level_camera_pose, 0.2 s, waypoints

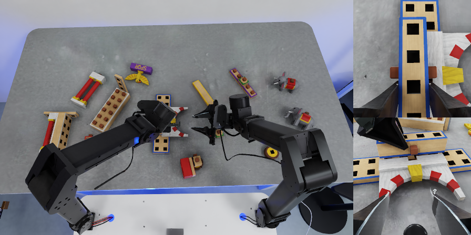R 65 779 327, -90 41 13, 16 3 99, 46. L -74 785 333, 3 85 53, 100 -3 -2, 31. Camera 847, 0 91 41, 100 0 0
R516695332410541513516503599046 L482696333503585553600497498031

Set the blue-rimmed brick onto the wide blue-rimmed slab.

L481697333502585553600499498000
